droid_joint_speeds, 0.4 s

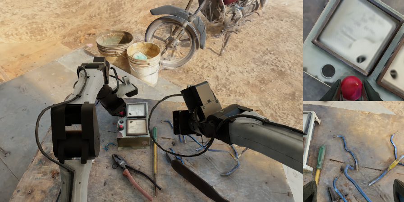R joints 29 87 63 -24 19 21, 385 -83 181, 71 2 -70, 2 -100 -1, 85. L joints -3 145 136 -67 20 53, 538 146 78, 20 -36 -91, -85 -53 2, 23. Camera -117 72 737, 73 -5 -68, -6 -100 0

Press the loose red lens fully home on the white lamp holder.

[0.00, 0.00, 0.00, 0.00, 0.00, 0.00, 0.14, 0.00, -0.01, 0.01, -0.01, 0.02, 0.00, 1.00]
